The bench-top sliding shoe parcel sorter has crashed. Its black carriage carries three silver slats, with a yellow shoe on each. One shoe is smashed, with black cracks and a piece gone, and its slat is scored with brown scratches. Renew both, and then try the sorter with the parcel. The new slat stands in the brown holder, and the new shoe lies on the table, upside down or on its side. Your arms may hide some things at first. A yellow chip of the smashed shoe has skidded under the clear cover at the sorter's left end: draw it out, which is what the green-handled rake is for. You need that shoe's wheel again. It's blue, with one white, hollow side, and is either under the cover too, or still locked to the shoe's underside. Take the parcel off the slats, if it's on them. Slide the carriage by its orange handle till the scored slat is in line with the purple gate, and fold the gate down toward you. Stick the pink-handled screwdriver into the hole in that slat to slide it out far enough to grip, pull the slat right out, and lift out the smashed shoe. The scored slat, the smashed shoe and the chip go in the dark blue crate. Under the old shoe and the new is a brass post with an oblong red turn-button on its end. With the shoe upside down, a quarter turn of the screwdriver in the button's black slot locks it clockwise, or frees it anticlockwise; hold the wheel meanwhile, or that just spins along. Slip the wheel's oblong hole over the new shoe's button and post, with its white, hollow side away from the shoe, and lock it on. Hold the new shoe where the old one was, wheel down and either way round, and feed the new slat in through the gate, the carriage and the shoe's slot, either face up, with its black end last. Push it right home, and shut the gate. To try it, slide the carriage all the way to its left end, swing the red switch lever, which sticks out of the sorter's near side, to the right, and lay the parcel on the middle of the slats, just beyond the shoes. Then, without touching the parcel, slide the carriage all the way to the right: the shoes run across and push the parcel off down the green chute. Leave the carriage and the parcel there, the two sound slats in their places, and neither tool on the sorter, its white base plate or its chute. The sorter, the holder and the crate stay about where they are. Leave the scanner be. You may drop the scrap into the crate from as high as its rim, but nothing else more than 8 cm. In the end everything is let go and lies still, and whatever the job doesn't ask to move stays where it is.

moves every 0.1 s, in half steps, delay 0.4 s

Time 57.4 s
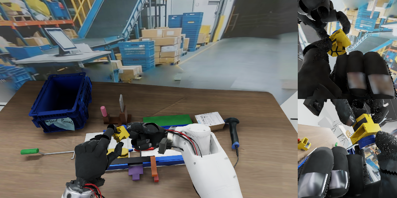C546 R479614325422438494562425475031e553614240 L473610317572518567460433562028e391595225

L491504502
L490506503500500500509
L491510502
L474502478501500502505
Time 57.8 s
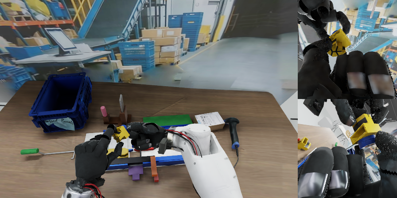C546 R479614325422438494562425475031e553615239 L473610317573518567460433562032e391595225

L455492452
R507508496518498490490 L458506452497504518505
R515516493536498481490 L468522461496508532500
R522520489550496472490 L470538473498512551505
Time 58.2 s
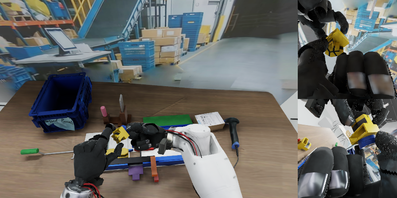C546 R479614325422438494562425475031e554614239 L469610315572517567459432561040e388591224

R524522485557496468490 L472552479498514564500
R526524484560496466490 L473554483498516567500
R524528482561496467490 L474552485498516567500
R524526482560494469490 L473552486499516568506
